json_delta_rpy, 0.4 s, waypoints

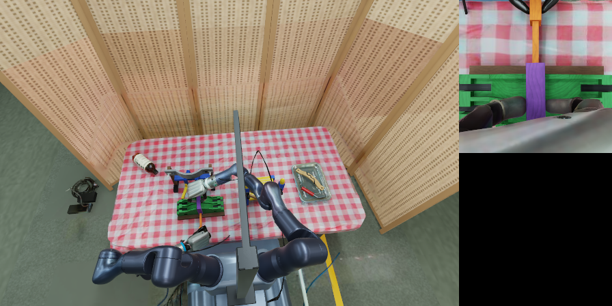R 361 176 111, -35 -2 -93, -3 100 -1, 19, tips -10 94 115, -27 111 146, -30 76 98, -43 78 82, -58 81 72. L 222 171 47, 64 2 -77, 3 -100 0, 17, tips -4 93 114, 16 109 145, 17 78 90, 32 83 76, 51 85 69. Camera -151 23 1282, 56 -2 -83, -7 -100 -2

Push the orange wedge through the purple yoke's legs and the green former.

{"right": {"position": {"x": 0.0, "y": 0.2, "z": 0.2}, "grip": 0.00, "thumb": {"thumb_x": 0.0, "thumb_y": -0.1, "thumb_z": 0.2}, "index": {"index_x": 0.0, "index_y": -0.6, "index_z": -0.2}, "little": {"little_x": 0.1, "little_y": 0.0, "little_z": -0.2}}, "left": {"position": {"x": 41.7, "y": 2.2, "z": -2.0}, "rotation": {"roll": 0.1, "pitch": -0.2, "yaw": -0.1}, "grip": 0.00, "thumb": {"thumb_x": 0.0, "thumb_y": 0.0, "thumb_z": 0.1}, "index": {"index_x": 0.0, "index_y": -0.1, "index_z": 0.0}}}
